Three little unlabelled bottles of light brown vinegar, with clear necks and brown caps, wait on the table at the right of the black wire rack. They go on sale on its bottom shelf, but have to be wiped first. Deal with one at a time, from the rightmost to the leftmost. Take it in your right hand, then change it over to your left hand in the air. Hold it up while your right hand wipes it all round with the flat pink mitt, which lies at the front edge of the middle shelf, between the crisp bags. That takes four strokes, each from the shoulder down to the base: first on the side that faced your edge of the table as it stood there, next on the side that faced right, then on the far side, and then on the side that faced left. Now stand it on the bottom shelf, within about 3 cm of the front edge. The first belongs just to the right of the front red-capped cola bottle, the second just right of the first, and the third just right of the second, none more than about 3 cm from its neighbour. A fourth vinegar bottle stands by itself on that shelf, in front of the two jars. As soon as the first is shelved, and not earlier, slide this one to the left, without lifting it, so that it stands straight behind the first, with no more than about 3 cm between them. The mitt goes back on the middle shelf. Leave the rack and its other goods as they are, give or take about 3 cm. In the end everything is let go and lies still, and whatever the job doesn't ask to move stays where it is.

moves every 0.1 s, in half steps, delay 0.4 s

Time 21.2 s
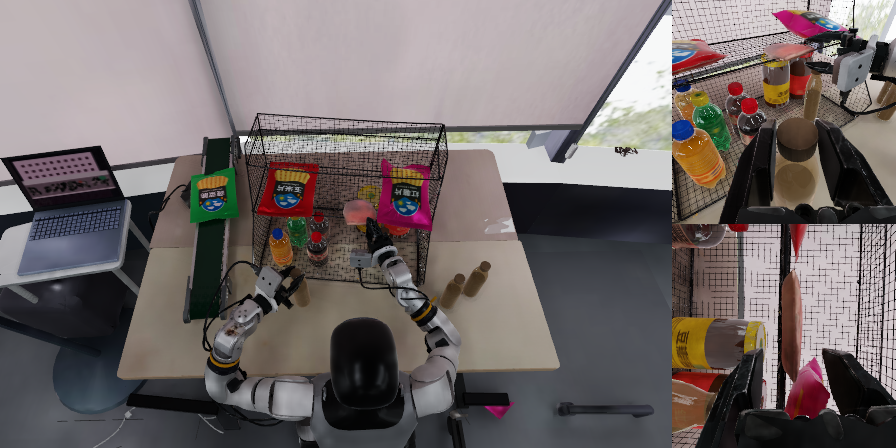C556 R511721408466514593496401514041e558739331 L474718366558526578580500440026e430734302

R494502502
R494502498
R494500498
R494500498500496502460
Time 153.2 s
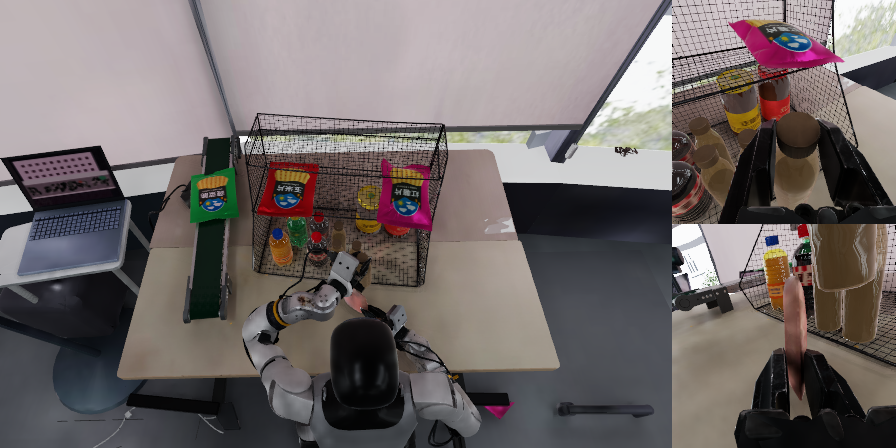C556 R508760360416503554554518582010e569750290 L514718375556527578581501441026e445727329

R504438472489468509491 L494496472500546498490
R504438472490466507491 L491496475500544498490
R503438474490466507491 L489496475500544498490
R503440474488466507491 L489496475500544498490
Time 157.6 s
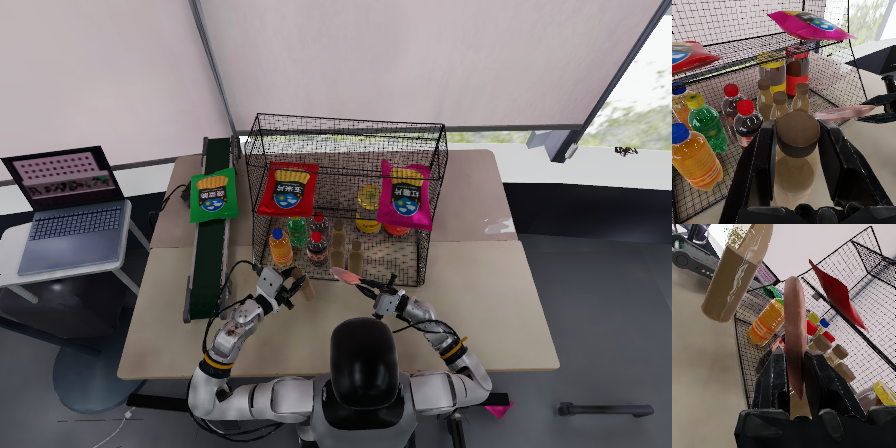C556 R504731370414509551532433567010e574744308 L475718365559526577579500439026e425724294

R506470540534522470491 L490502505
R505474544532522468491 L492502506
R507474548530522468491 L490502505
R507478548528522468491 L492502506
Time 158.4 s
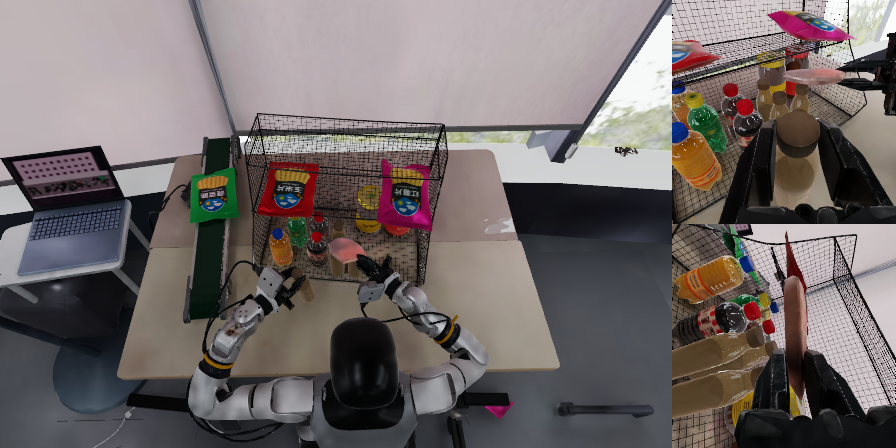C556 R503720383431512572515406531010e572737321 L475718365559526576579500439026e425724294

R508484529515512483491 L492502504
R510486527513512485491 L492502504
R509484523511512487491 L490502505
R509484523511510489491 L490502505
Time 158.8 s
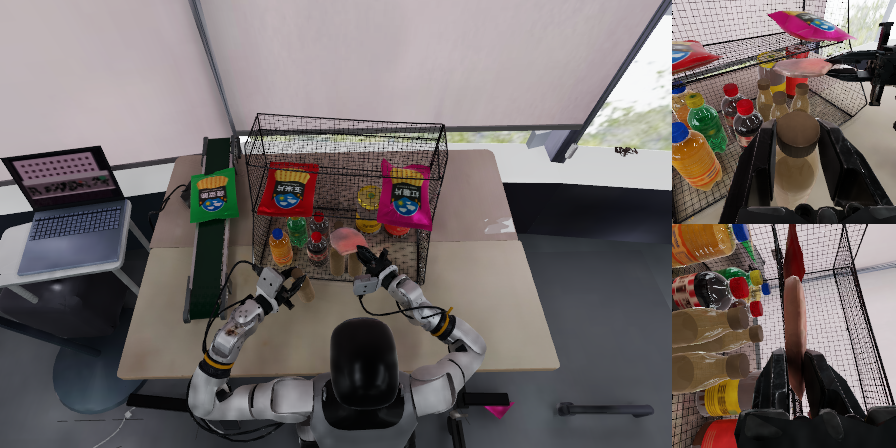C556 R503719388438514577505403522010e571734326 L475718365559526576579500439026e425724294

R509482523513510489491 L490502505
R507484518511508491491 L490504505
R507486512508506494491 L490504505
R506488508506504498491 L490504505
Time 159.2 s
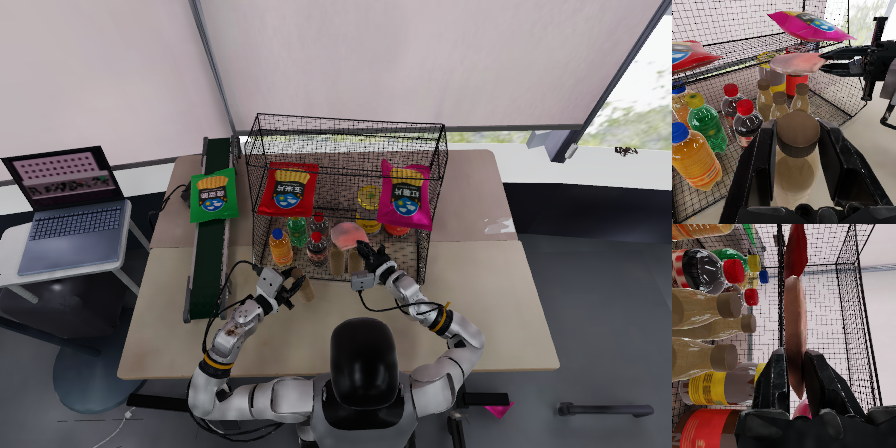C556 R503718391443515581498402517010e570732328 L475718365559526576579500439026e425724293

R506486506506504498491 L490502505
R506486506506504500491 L490502505
R506484506506502500491 L492502506
R506484506506502500491 L492502506
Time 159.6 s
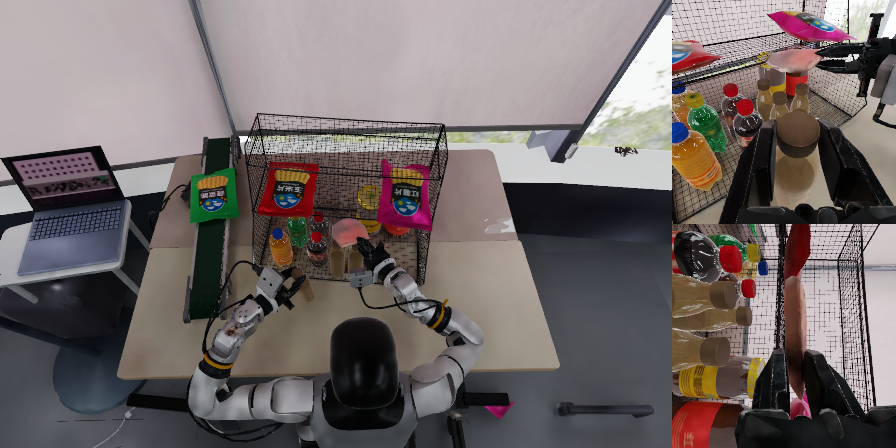C556 R503718392445516582494401515010e569731329 L475718365559526576579500439026e425724293

R506484506506502500491 L492502506
R506484506506504500491 L492502504
R506482506506504500491 L492502504
R506484504506502500491 L494500504
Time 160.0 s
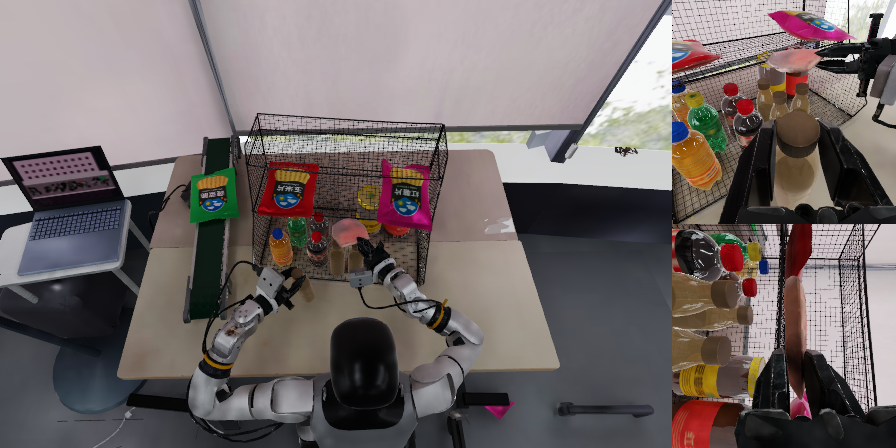C556 R503718392445516582494401515010e569731329 L475718365559526576579500439026e425724293

R506484504506502500491 L496500504
R504484504506502500491 L496500504
R506484504506502500491 L496500504
R506484504506502500491 L496500502
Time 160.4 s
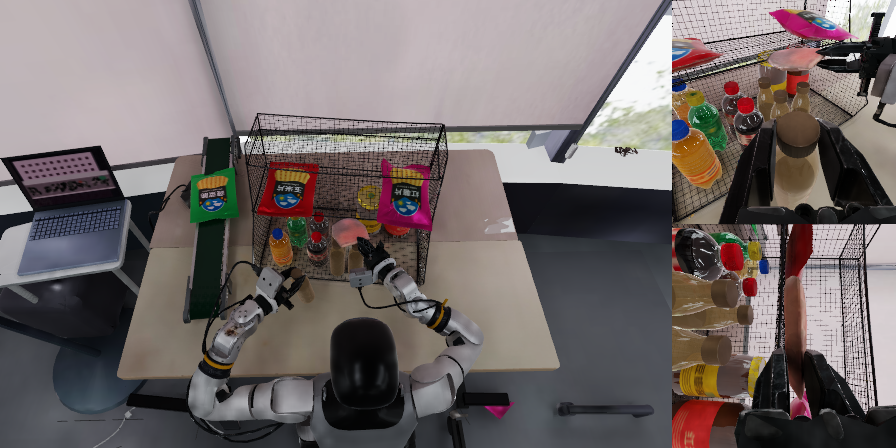C556 R503718393446516582494401515010e569731329 L475718365559526577579499439026e425724293

R506484504506502500491 L496500502
R506484504506502500491 L496500504
R506484504506502500491 L496500504
R506484504 L496500504
R506486504 L496500502
R504486504
R504486504
R504486504
R504486504
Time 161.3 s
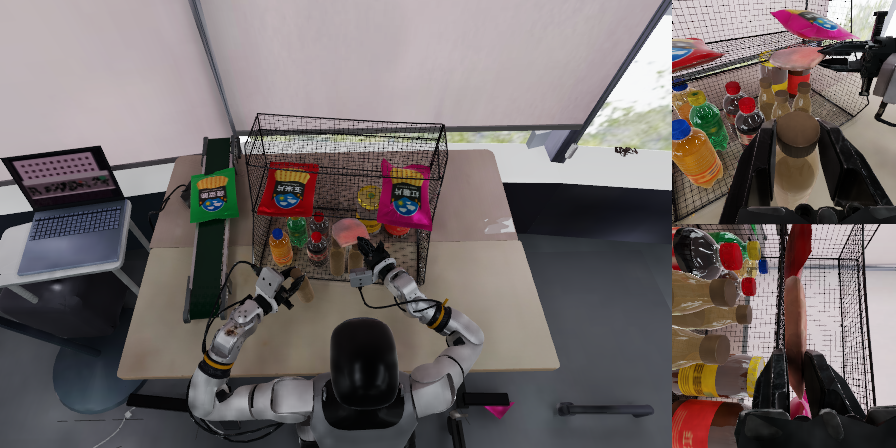C556 R504718393446516582494401514010e570731329 L474718365558526577580499440026e425724293

R504488504
R504486504
R504488504
R504490504
R504490504
R504490502
R502490502
R502490502
R502490502
R502492502
R502492502
R502492502
R502494502
R502494502
R502494502
R502494502
R502494502
R501494510502506500491
R501496520500508500491
R500504540498518500491
R501512558496524500491
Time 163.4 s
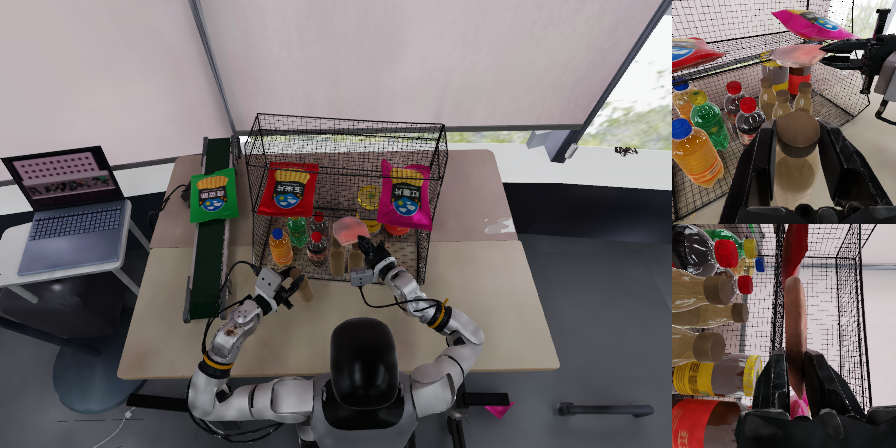C556 R504717393446515583494401513010e569731330 L474718365558526577580499440026e425724293

R502516568498528498491
R506518570498528498491
R509526553498522498491
R508530535498514498491
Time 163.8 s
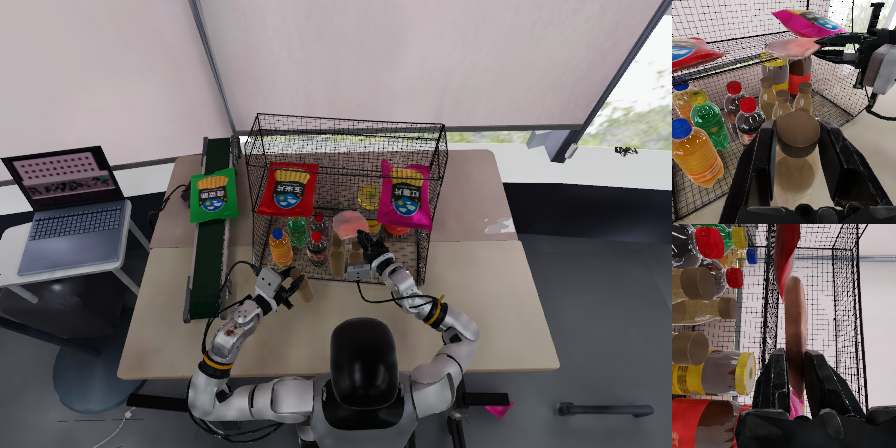C556 R503715399452513587496401512010e565730333 L474718365558526577580499440026e425724293

R505528518500506498491
R500522508
R498514502
R496508498
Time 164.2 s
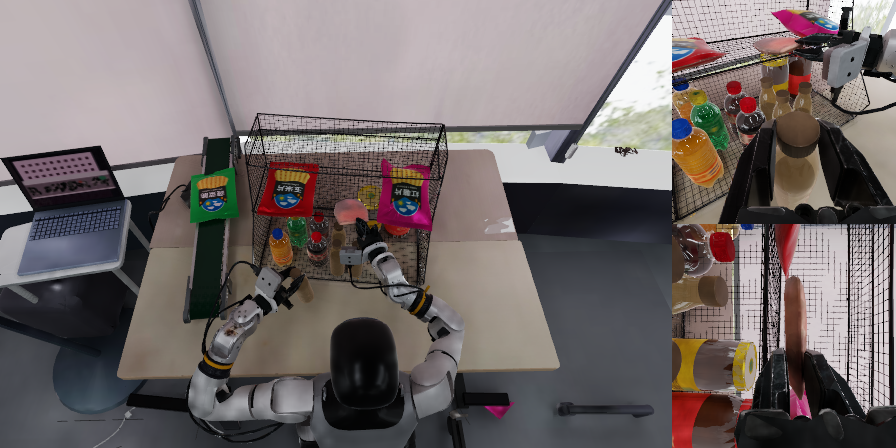C556 R504718409464514592497401514010e559731336 L474718365558526577580499440026e425724293

R496506498
R496506498
R496504498498500498529
R496506498498500498529
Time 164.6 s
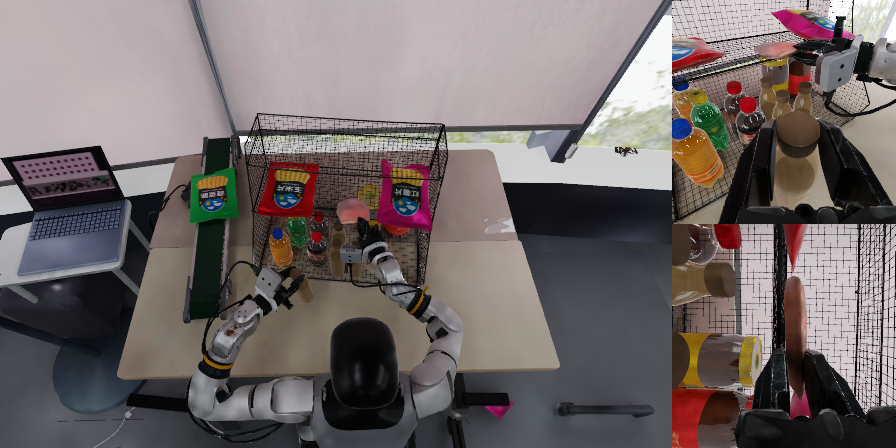C556 R505720410465513593497401513010e558731336 L474718365558526577580499440026e425724293

R496506498498500498521
R494502498
R494502498
R496502498
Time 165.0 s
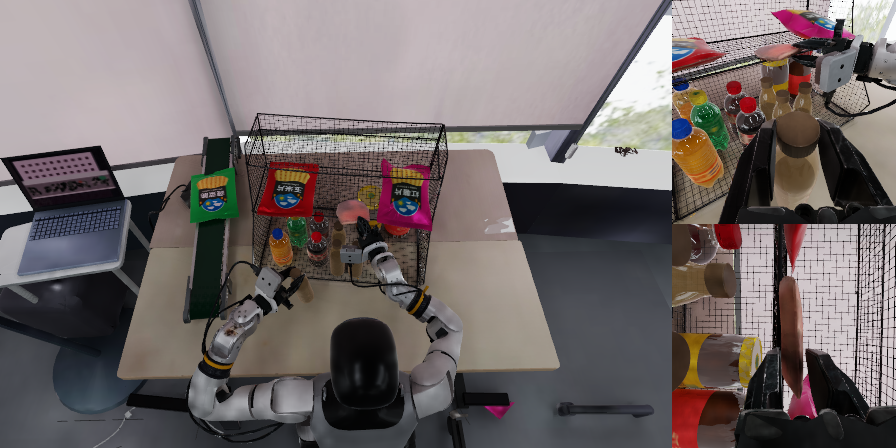C556 R505721410465514593497401514034e558731336 L474718365558526577580499440026e425724293

R496502498
R499500490
R503500480
R510498459
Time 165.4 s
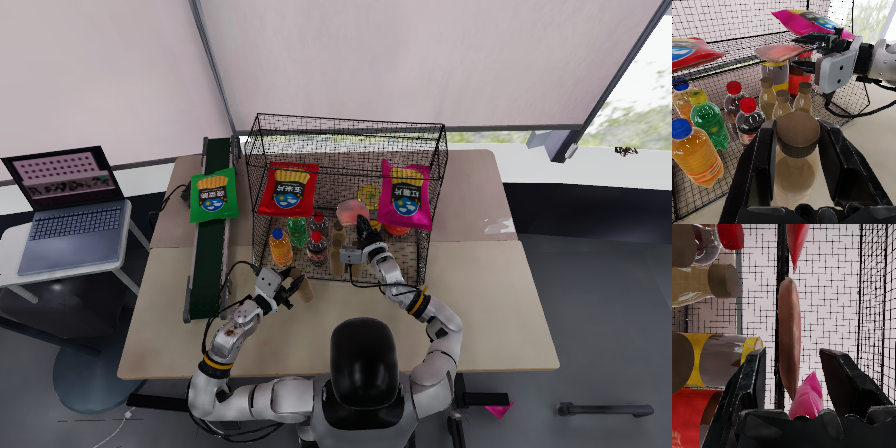C556 R505721410466514593497401514037e559732336 L474718365558526577580499440026e425724293

R519498443
R530500438495500512500 L510502505
R537502440491502524500 L520506507500498502490
R549506447486506533500 L543514514498494502490
R553504451484506537500 L565524516496494502490
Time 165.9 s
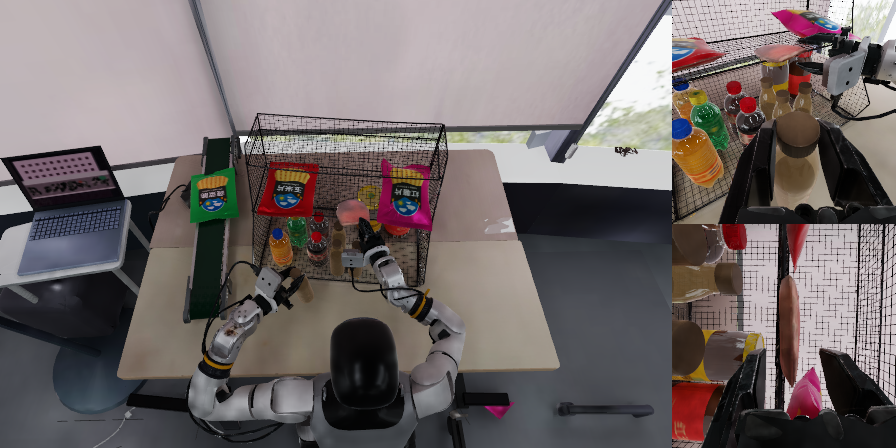C556 R507721405466515593496401514037e562733334 L474718365558526577580499440026e425724294

R553508455482506539500 L575528520496492502490
R553504457484506541500 L577540520492492504490
R550508459484508541500 L575542522490490503490
R552510459486508539500 L575544520490492503490
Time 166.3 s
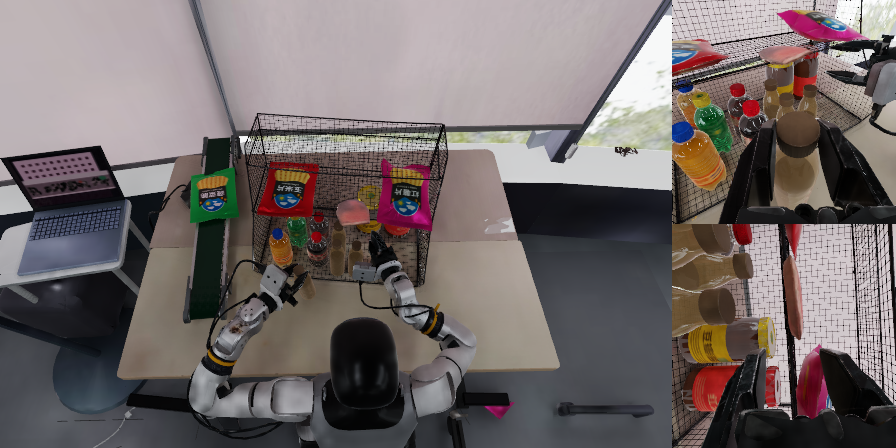C556 R516723396467516593512403521037e568737326 L479718369554525580583501444026e426724299

R550510459486508539500 L575546520490492505490
R550508459486506539500 L573546522492490508490
R544506458486504539500 L569542526493488510490
R544508460486504539500 L569538524495490510490
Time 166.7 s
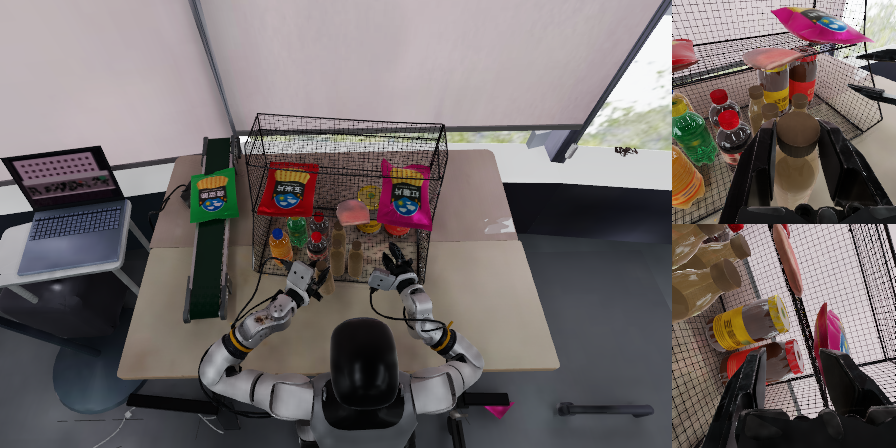C556 R528725389469517594537411528037e571743316 L493722373549527583586499449026e430726311

R530508468488502529500 L571532522497490510490
R519508475493500522500e484520465 L571530520497490510490
R503506484495498510500e485514481 L573526518500490508490
R495508490496496504500 L569524520502490508490
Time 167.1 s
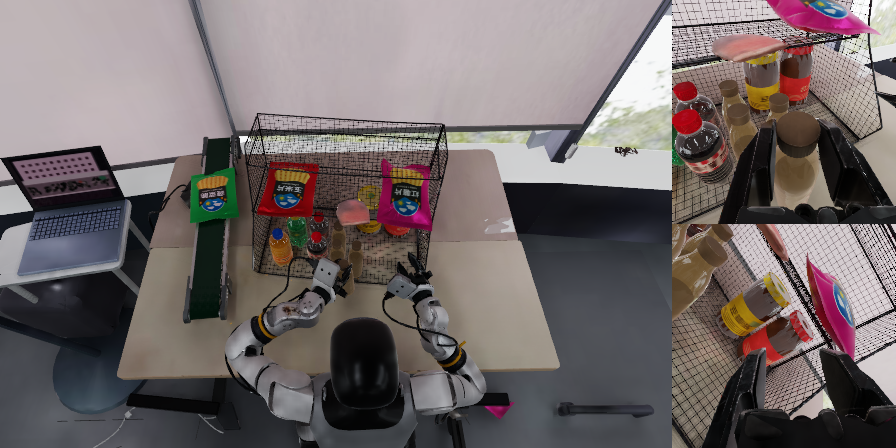C556 R539727383472518594558425532037e571748305 L505728378544532584589498454026e441731324

R490506493 L567518526504492506490
R490508493 L562516532504494508490
R490508493 L544510543504496506490
R490510493 L529506550506500504490
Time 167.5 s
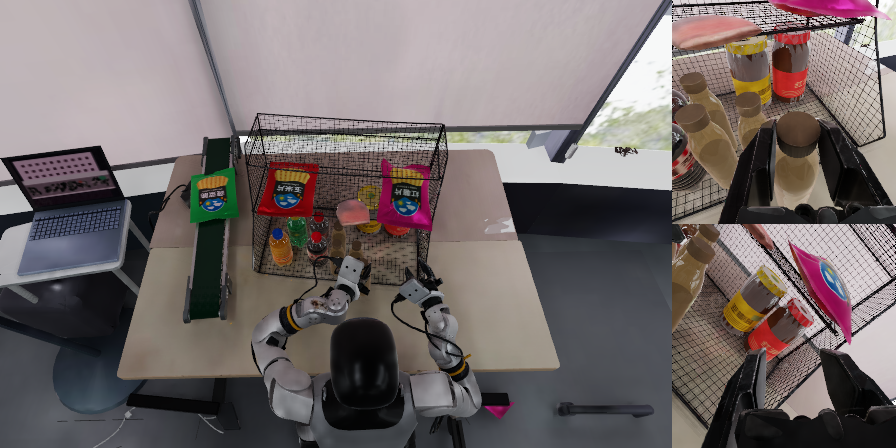C556 R542727381472517594566432532037e569750300 L518734382538536585592498460026e454734331

R490510493 L517500553506502504490
R490510495 L515496551508504502490
R490510495 L514498537508504502490
R490512495 L513504523508506502490
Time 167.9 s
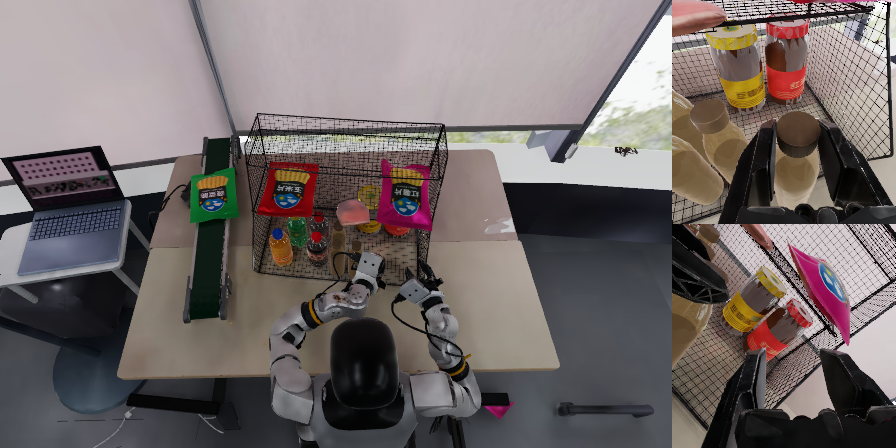C556 R542726381472517594565431532037e569750301 L524739389532539586594500465026e463734334

R490512493 L514500507508506502490
R490512493 L514500499506506502490
R490512495e490508495 L514498493504506504490
R490512495e490508495 L515498491502506504490
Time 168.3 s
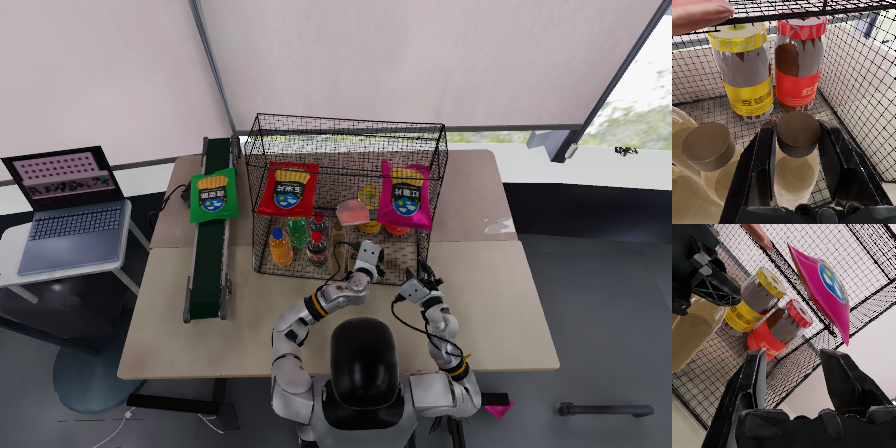C556 R542726381472517594565431532037e569750301 L524742398531538587594500466026e465733335

R490510495 L515498491502506506490
R492510496 L515498491502506506490
R490510495 L515500491502506506519
R490510495 L517498489502508504519
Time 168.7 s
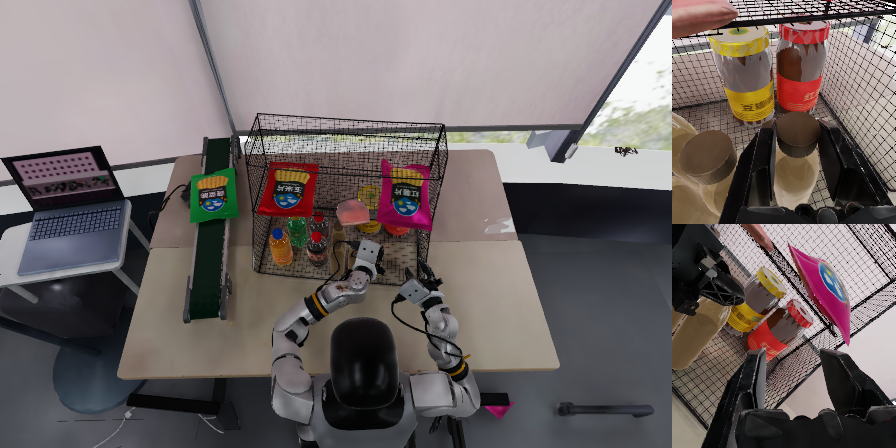C556 R542726380472517594566432532037e569751301 L524741399531536588594499466026e465733335

R490512495496496500500 L517498489502508504515
R490512495496496500500 L515498491502506506500
R490512493496496500500 L515498491502506506500
R490512493496496500500 L515498491502506506500
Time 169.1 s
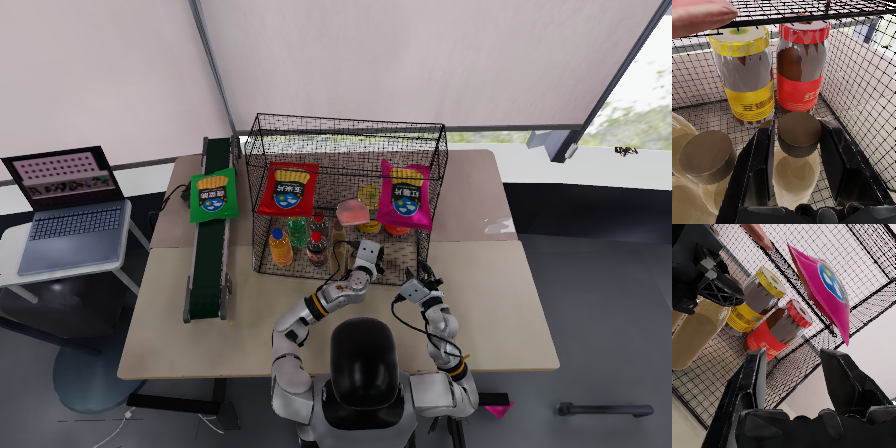C556 R542726381472517594565431532037e568751301 L524742399531536588594499467042e465733335

R490512495496496500500 L515498491502506506500
R490510495496496500500 L511498481502506506500
R490512495496496500500 L506498468502506506500
R490512495496496502500 L495498446502506502500
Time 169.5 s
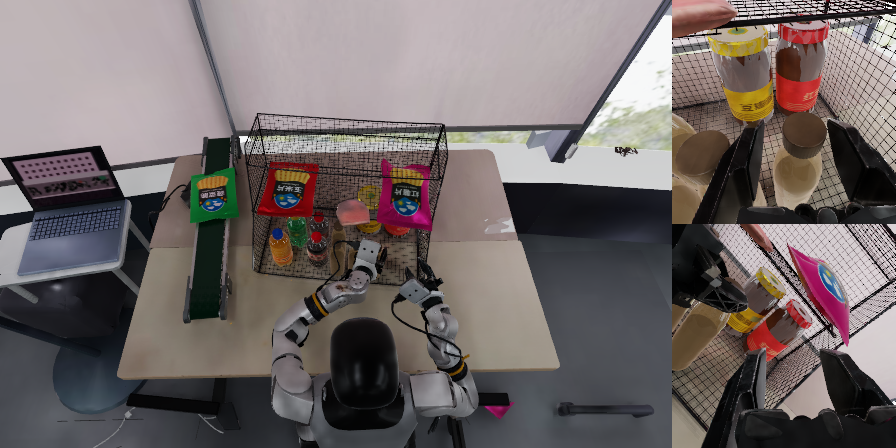C556 R542726380472517594565431532037e568751301 L524742399532536588594499466043e464733335

R490512495496496500500 L486500431502506502500
R490512495494496500500 L476490427502506502500
R490512495494496500500 L476480433502508502500
R490512495494496500500 L481482449502506502500
R490512493496496500500 L484484461502506500500
